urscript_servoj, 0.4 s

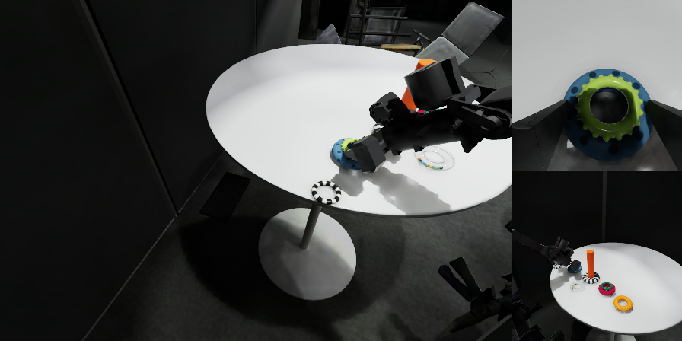R joints 13 130 85 0 0 0, 558 134 42, 69 17 -71, 24 -97 0, 74. Camera 275 527 407, 63 -29 -72, -43 -90 -1
servoj([0.2356, 2.2703, 1.4756, 0.0062, -0.0015, -0.0018])
rq_move(37)

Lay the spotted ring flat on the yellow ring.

servoj([0.3296, 2.1150, 1.2753, 0.0762, -0.0105, -0.0055])
